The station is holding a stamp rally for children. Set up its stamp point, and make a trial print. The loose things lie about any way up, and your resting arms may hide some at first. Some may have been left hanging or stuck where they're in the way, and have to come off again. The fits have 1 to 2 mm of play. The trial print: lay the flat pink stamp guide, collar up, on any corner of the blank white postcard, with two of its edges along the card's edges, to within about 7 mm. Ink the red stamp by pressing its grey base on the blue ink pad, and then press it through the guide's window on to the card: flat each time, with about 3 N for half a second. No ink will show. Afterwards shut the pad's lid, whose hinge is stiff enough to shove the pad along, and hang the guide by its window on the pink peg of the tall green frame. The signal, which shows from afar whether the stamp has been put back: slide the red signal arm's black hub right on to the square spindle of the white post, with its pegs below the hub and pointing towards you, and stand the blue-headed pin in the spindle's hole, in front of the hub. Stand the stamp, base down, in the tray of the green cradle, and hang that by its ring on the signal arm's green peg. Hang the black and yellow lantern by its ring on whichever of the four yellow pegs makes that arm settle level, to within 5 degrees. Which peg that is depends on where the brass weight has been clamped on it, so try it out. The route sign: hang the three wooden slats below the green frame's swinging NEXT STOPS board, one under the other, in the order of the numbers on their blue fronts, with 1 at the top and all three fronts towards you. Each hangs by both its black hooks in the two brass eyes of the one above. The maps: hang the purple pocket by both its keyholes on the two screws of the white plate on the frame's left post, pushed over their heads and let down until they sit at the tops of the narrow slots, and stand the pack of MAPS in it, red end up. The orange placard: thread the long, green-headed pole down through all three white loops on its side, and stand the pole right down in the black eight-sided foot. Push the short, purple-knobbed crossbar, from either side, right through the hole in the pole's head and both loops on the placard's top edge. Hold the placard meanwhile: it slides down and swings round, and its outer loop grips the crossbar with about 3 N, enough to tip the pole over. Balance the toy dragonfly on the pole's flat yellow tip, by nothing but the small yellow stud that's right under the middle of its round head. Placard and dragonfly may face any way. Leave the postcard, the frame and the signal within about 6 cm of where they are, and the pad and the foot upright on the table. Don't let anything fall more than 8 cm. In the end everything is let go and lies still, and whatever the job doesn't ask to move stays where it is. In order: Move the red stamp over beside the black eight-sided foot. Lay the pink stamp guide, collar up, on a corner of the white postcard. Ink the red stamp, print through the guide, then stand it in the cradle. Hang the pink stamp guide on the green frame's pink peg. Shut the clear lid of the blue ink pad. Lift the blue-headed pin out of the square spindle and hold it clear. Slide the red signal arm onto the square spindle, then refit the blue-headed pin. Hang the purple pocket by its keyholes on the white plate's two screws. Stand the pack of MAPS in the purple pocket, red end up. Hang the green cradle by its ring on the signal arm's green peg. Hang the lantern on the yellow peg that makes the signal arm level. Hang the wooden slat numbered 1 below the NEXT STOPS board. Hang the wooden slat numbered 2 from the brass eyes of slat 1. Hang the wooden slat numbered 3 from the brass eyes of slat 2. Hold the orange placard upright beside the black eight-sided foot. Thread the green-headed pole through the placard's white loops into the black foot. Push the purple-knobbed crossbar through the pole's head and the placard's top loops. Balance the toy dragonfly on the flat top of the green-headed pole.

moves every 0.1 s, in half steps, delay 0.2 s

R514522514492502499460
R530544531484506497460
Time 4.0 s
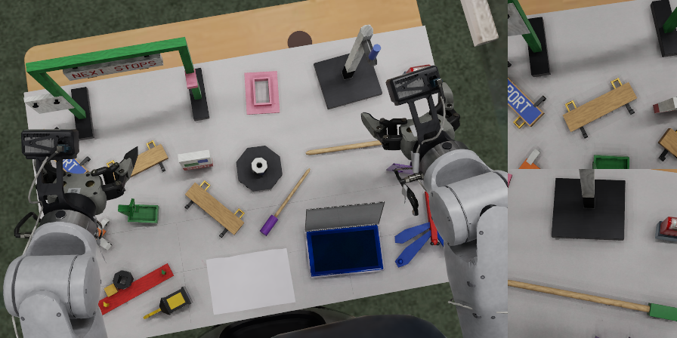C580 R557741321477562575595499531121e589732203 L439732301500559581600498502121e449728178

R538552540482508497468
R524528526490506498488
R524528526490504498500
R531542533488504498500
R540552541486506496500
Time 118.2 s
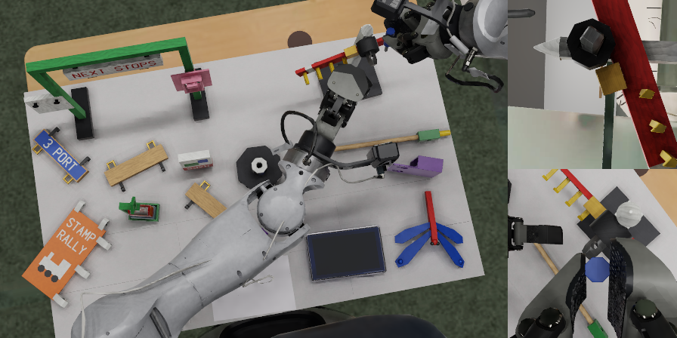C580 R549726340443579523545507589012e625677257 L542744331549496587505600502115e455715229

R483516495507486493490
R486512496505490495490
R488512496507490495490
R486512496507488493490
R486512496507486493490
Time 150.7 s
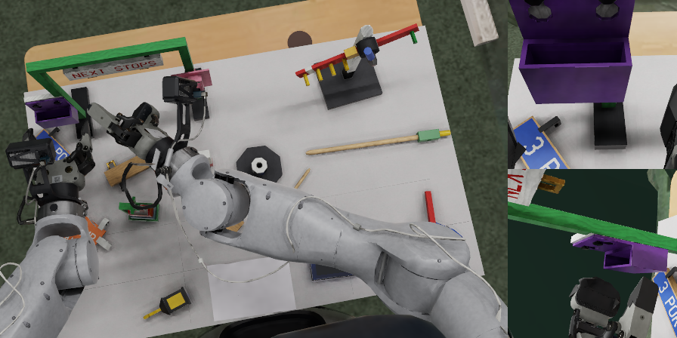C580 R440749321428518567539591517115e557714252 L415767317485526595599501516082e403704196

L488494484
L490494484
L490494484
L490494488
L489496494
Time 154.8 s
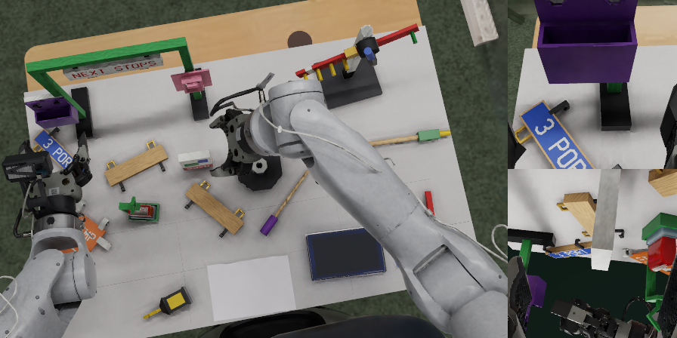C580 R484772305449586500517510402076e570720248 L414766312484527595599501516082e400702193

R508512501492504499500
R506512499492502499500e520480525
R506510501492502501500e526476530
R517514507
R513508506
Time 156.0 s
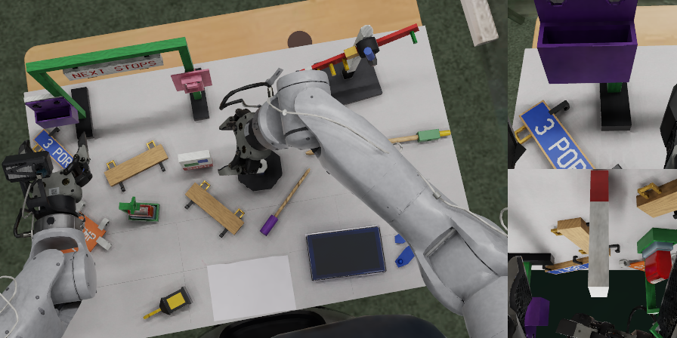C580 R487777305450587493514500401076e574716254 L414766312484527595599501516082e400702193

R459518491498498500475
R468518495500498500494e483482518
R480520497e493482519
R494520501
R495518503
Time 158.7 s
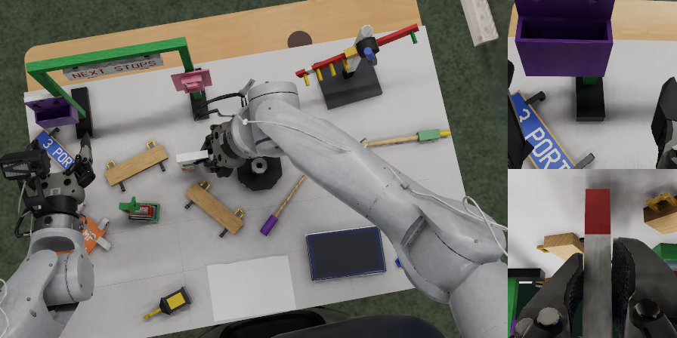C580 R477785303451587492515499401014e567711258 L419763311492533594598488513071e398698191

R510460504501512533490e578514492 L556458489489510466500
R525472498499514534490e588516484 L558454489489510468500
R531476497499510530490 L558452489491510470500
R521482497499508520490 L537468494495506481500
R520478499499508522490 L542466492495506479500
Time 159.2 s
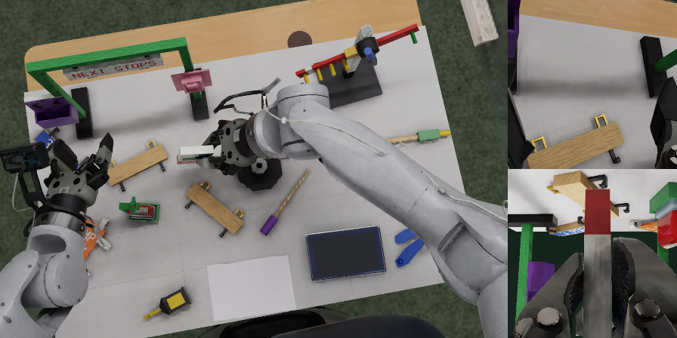C580 R477773303433574496508502400014e580713257 L433753308511542590591459508071e393691188

R519462497499510532490 L557458487491508470500
R529458498501514535490 L567446486491510466500e498494488
R531458495499514534490 L567446486491510466500e500500490
R531456495499512534490 L569448487489510466500
R531454495499514534490 L571448487489510466500
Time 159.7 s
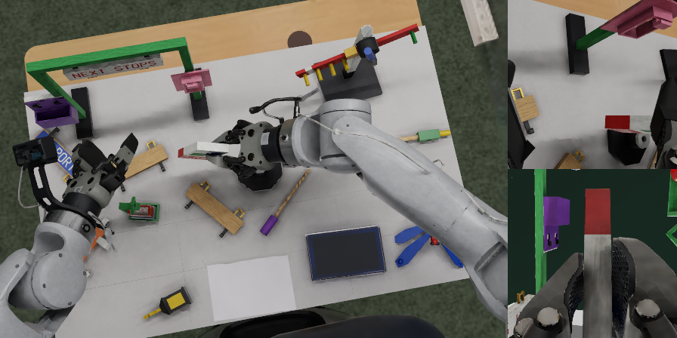C580 R481763303415553503498502400014e593717249 L446743305529544585578438506071e391688186

R529452495499514534490 L567446486491510466500
R530452493499512534490 L567444488491510466500
R529452495499512534490 L565448488491510466500
R529452495498514536490 L566446490491510464500
R529454495499512534490 L568450491490510464500
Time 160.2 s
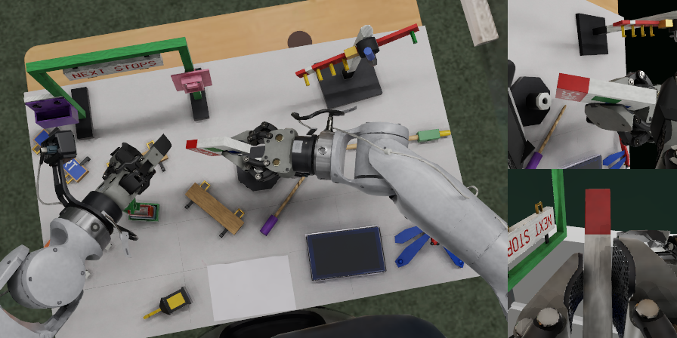C580 R486750301404526512488500401014e603719240 L462732301547542578559419508071e391688186

R529454495499512534490 L566450490490510464500
R527452496500514536490 L560452491491510464500e519536505
R525456494499512534490 L556456493491510464500e522538503
R523460494499512534490 L550462492490508464500
R521456495498512536490 L546466493490508464500
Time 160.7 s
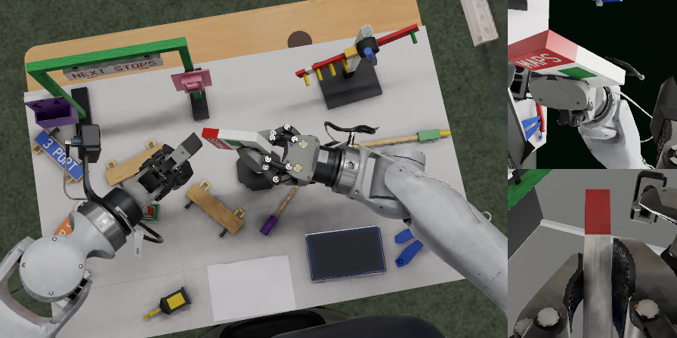C580 R493734301404489524476493403014e608721230 L479719298567530568529405513071e394693187

R515466494497510532490 L527480498493506479500
R512476498498510526490 L510494502499502494500
R510482500499508520490 L504496503
R506488499498504514490 L504496503
R506490501500504512490 L504496503
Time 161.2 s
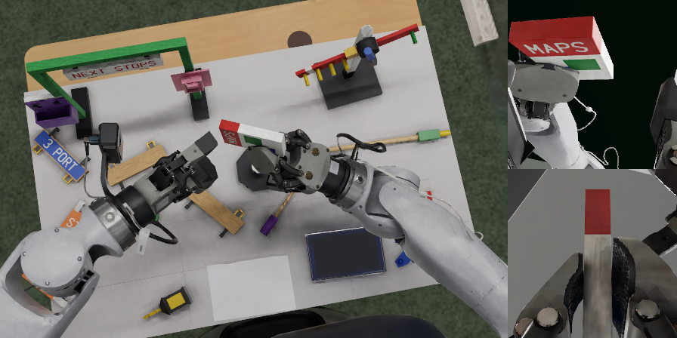C580 R497725300412465532471486405014e606724225 L485715296575521563513402518071e397697188

R506488501500506514490 L504496503
R506490499498506514490 L504498501
R506490499500504514490
R506490501500504514490
R504494501498504510490
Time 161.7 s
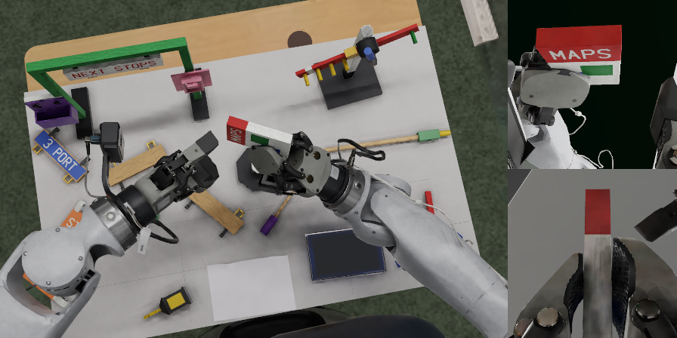C580 R499721299419454536469481407014e603726223 L486715296575521563512402518071e397698188

Re491506491
hold
hold
hold
hold
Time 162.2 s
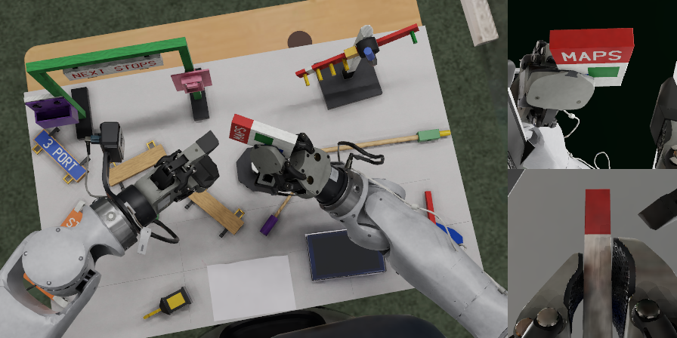C580 R500719299423448538468479408014e600728221 L486714296575520563512402517071e397698189

L514502512
L527504522498500500500
L523504518
L520504515
L518506517
L516504515
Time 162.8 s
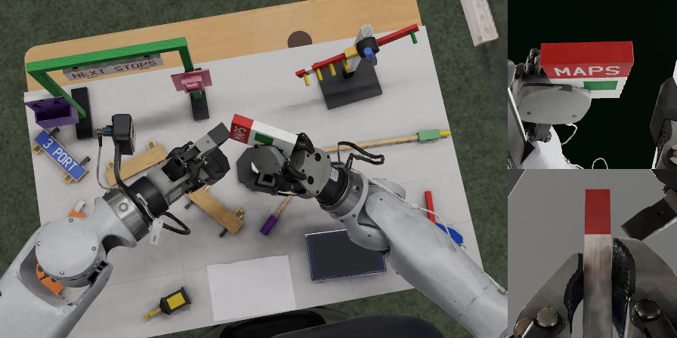C580 R500720299423449538468479408014e600728221 L490715300575520563512402518071e400702192

L512504512
L511504510
L511504508
L507504507
L507504507
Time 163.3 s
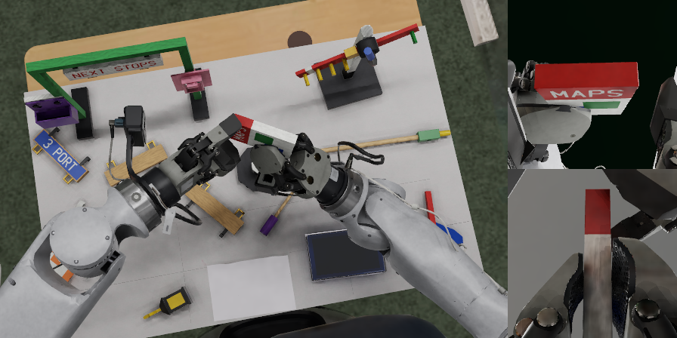C580 R500720299423449538468479408014e600728221 L494716303575520563511402518071e403704196

L509504507
L507504505
L502502502
hold
hold
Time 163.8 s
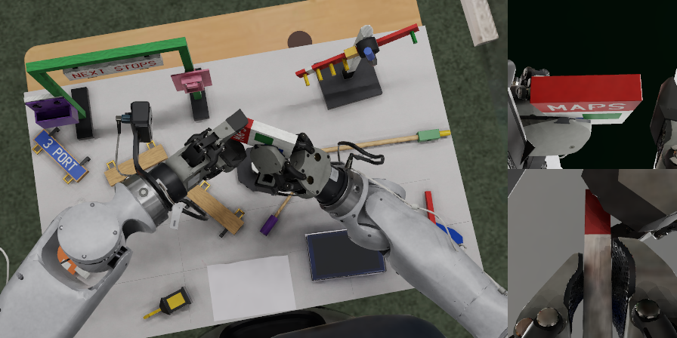C580 R500720299423449538468479408014e600728221 L496716304575520563511402518071e404706197

hold
L500502500498500500466
L500500500500500500466
L500498500500500500477
L500498500500500500477
L500500500500500500477
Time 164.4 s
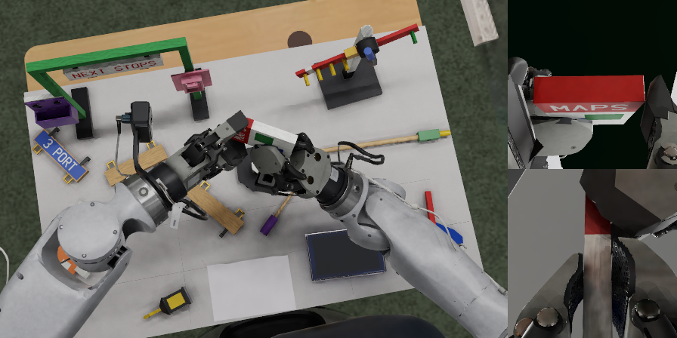C580 R500720299423449538468479408014e600728221 L495717304575521563512402518060e404706198

hold
R500500500500500500514
R500500500500500500513
R507504497500500500510
R515510494
R526516490
R528520488
R522516491
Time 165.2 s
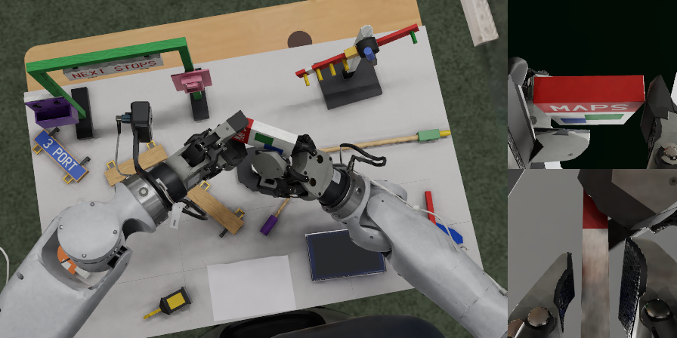C580 R502720298423448538468479408026e601727220 L495717304575521563512402518060e404706198

R517512493
R517510495
R517510495
R515510494
R515508494
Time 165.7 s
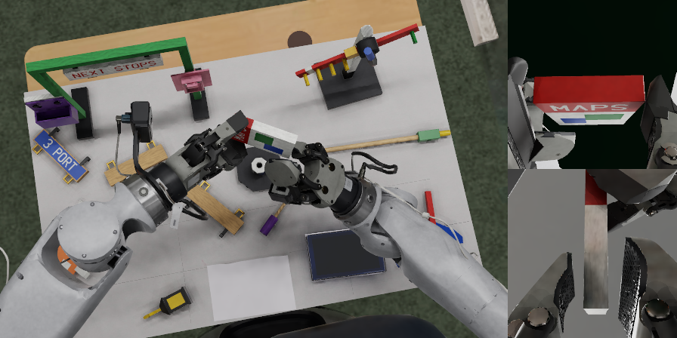C580 R506724296423448538468479408026e604727218 L495717304575521563512402518060e404706198

R513508496
R513508496
R511506498
R506504499
hold
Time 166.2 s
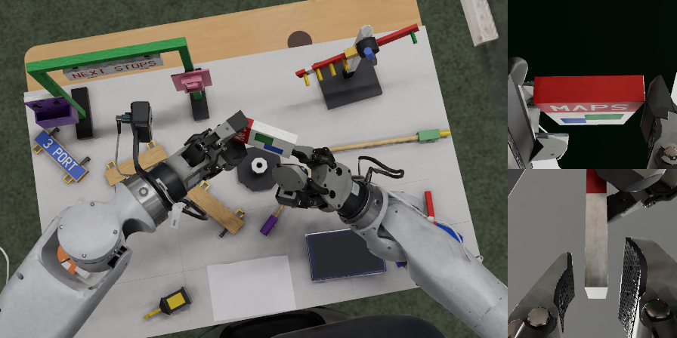C580 R509726295423449538468479408026e606726217 L495717304575521563512402518060e404706198

hold
hold
R485508504500500486540 L480480513506494511490
R466516509500500472540 L458462524513488520490
R475506506501500478540 L460464520511490518490
R468506509501502478540 L456472519511490520490
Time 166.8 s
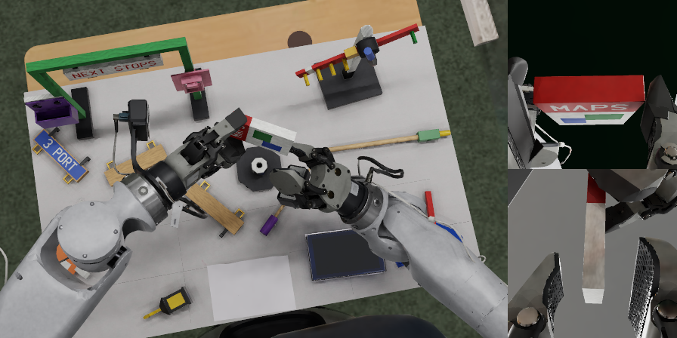C580 R507728295420455539467481408049e607726217 L493714306573522565515403516060e404705198

R456516511499502469540 L446470524514488527490
R467504507499500480529 L457476517511490520490
R462506508501500478514 L455480515511490520490
R446522512501500468500 L442482521512486528490
R433518512501500466500 L429480523515484533490
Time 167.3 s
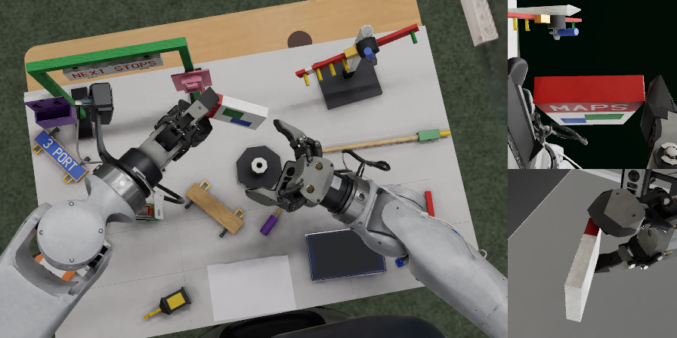C580 R498732297412475540462489408112e607725219 L483707311562527574531405509060e399699198

R429516513501500468500 L432484520515486531490
R452504509501498482500e470510511 L454494511509492520490e491488491
R452504509501500482500e466512513 L454500509507492519490e492490489
R441518515500502472500 L442504511508488526490
R448506508501500482500 L450504508507490521490
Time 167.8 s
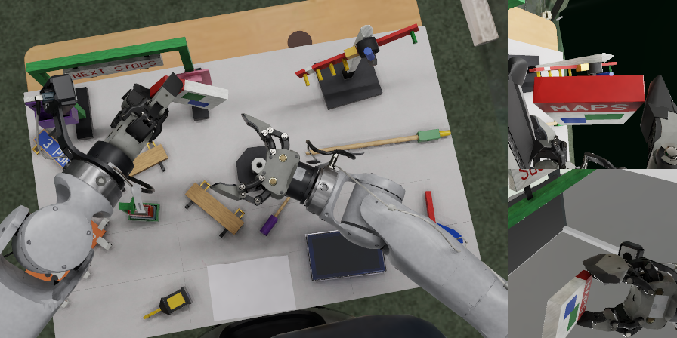C580 R485739301408500540460500408115e602726224 L469703315547530583551414503060e395694197

R448504510501500482500 L450508506507492521490
R439522513500500472500 L440514507508490528490
R446508508501498480500 L451512504506490523490
R446506510501500480500 L449520502504490523490
R439522515501502470500 L437526502508490528490
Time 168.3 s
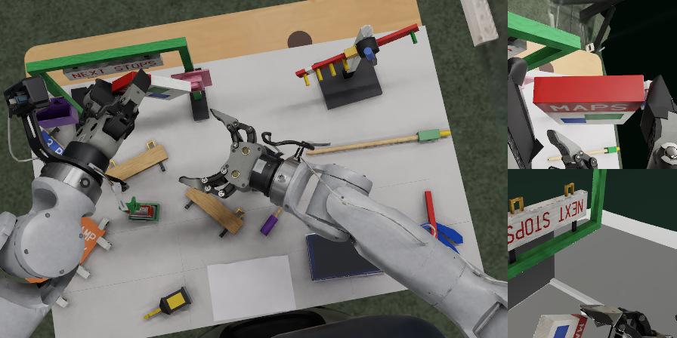C580 R472745304411521541460509409115e592727230 L457704318533532589567426502060e393690194

R446508508501498480500 L449524500505492521490
R446504508501498480500e440496521 L450530498502492523490e497494483
R443520513501500470500e425492525 L438536498505490529490
R448504508499500482500 L448532498503492521490
R450502508501500482500 L450536494503492521490
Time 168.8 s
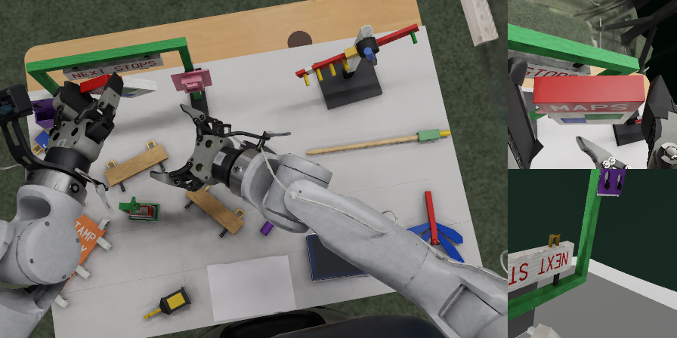C580 R460751307419542542463518409115e579726237 L445709318519532593581441503060e391687191

R450516510500502472500 L442542493506492527490
R450506506499500478500 L449542492502492525490
R452500507501498480500 L453544491501492522490
R456512509500500476500 L447550490502492527490
R457506505499500478500 L447554490500492524490
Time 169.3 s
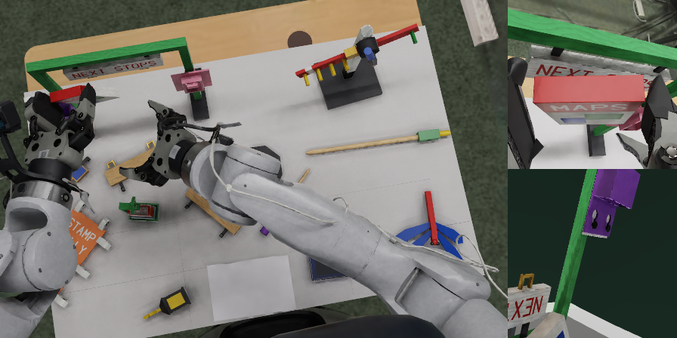C580 R449755309430558542466525409115e563722243 L433717317507530595590458507060e390686188

R461502504501500478500 L449554488501494522490
R463506506502500476500 L450556486502494525490
R463504504500500476500 L452560484500494524490
R475498502500498486500 L456560485499494522490
R486492500 L465554488499496520490
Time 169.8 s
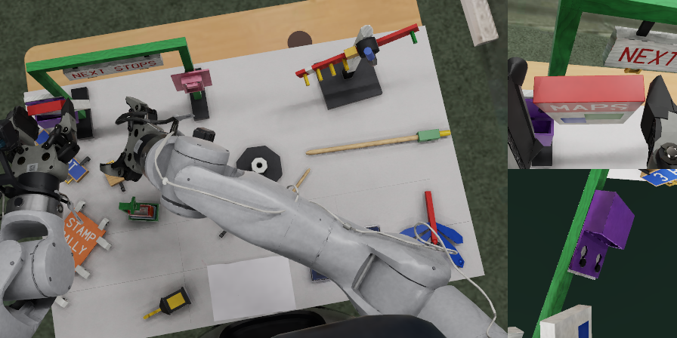C580 R442760311445572542472532409115e549714248 L421729315495527596597478511060e391687187

L473548490499496516490e511524494
R496498497 L477538492500496512490e511524494
R496496497 L483530493501496508490
R496496497e506494511 L489518504
Re506492513 L496514514
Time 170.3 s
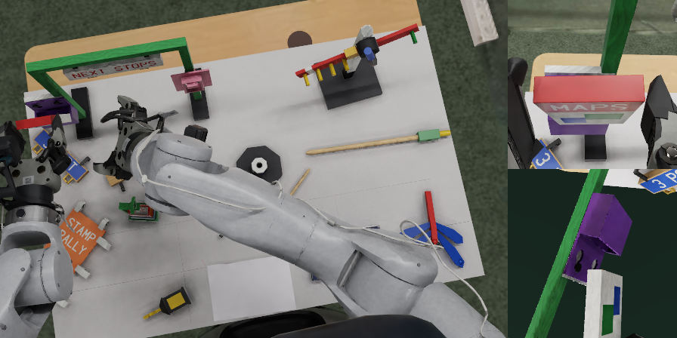C580 R440759312448574542474533409115e544710249 L414739313488525596599492514060e392690186

R503498505 L497508516
L498506514
L500504510
L500504510
L500506512
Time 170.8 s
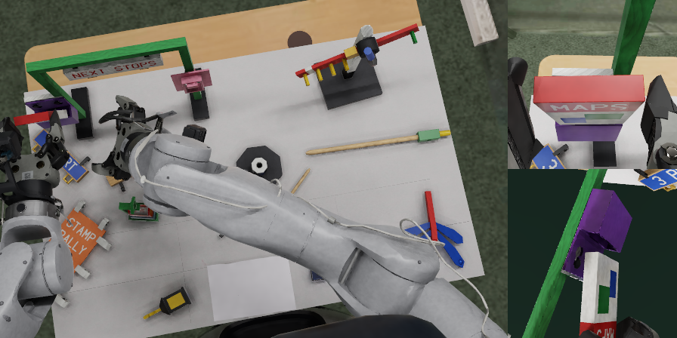C580 R439759312448574542474533409115e544709250 L412742315486525596599494516060e394693188

L498506512
Re504494511 L499504506
Re504494511
hold
hold
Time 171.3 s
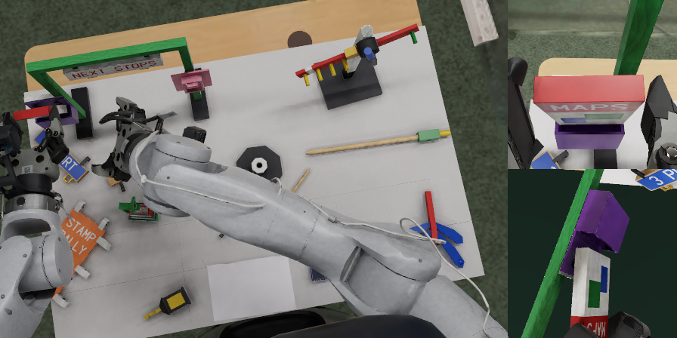C580 R439759311448574542474533409115e545709251 L411743317486525596599494516060e395694189

hold
hold
hold
hold
hold
L502500502498502502490
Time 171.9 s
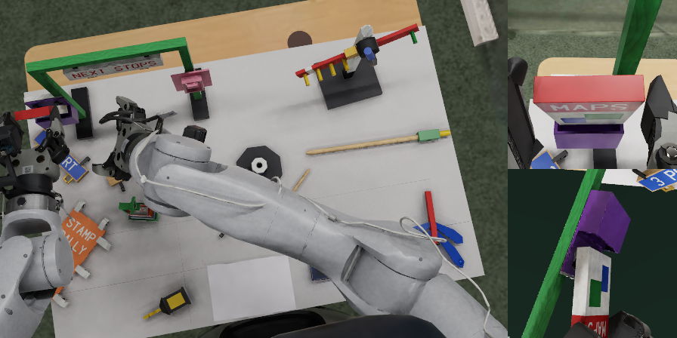C580 R439759311448574542474533409115e545708252 L412743317486525596599494516060e395694189

L501500504
L498504502
L498512500
L500514500
L502510500
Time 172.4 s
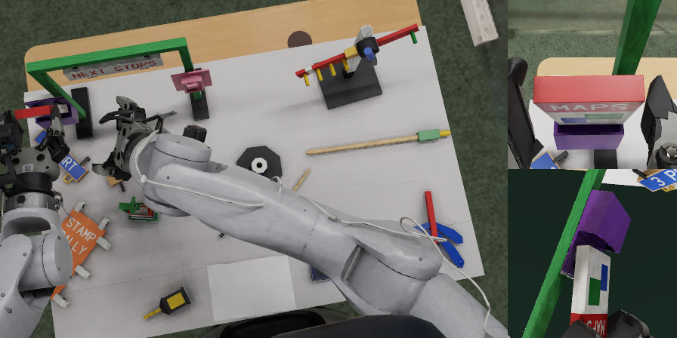C580 R439759311448574542474533409115e545708252 L412743318487525596599495515060e395694190

L500508500
L500506498
L497504495
L495504491
L496502499492498501490
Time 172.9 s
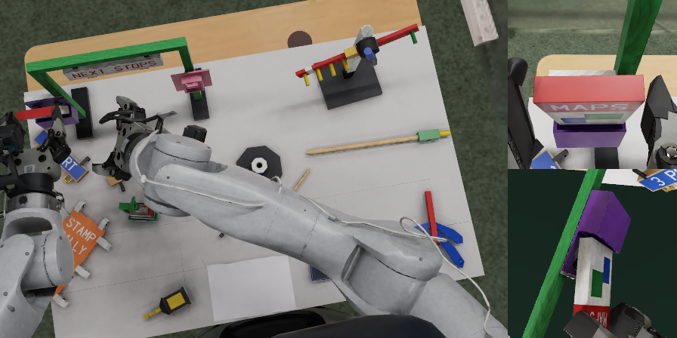C580 R439759311448574542474533409115e545708252 L412746318487525596599495515060e395695190

L495500507484498501490
L494500511481500503490
L494500509481500503490
L494500509481500503490
L494502509479500503490
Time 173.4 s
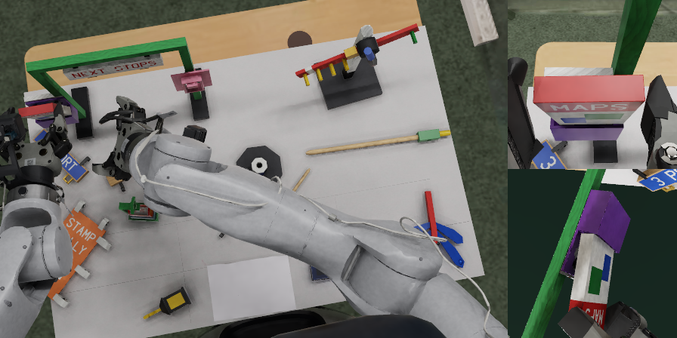C580 R439759311448574542474533409115e545708252 L412746320487535593599496516060e395694192

L493502505487498504490
L493502503488498502490
L497504508484500501490
L497504506489500502490
L498506502
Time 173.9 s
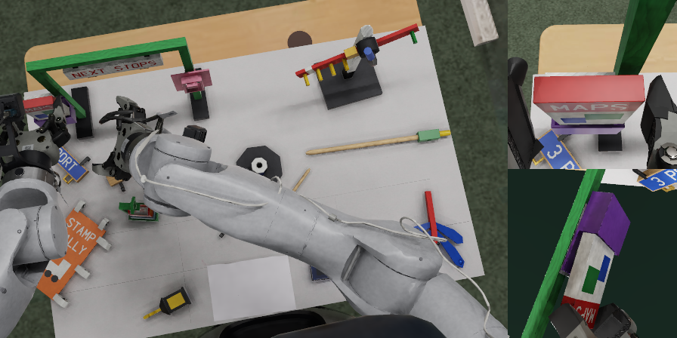C580 R439759311448574542474533409115e545708252 L412746322486546588599500516060e394692196

L502512500
L502512500
L501510496
L501510494
L501510494
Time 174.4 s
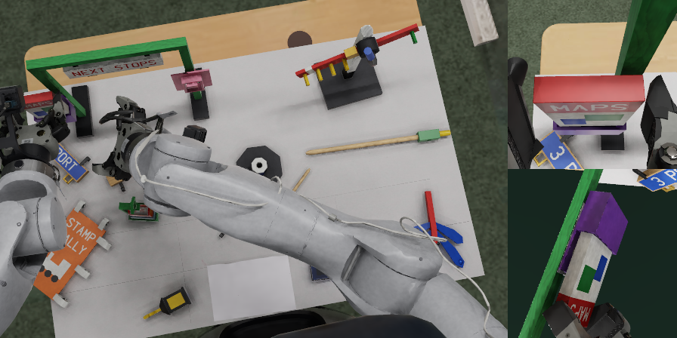C580 R439759311448574542474533409115e545708252 L412746324485548586599501516060e394692198

L501510494
L501510494
L501510494
L501510494
L501510496
L501510496
L501510496
L501510494
L501510494
L500502498
L500494500500500500490
L500492500
L498492500
L496492499
L494492501
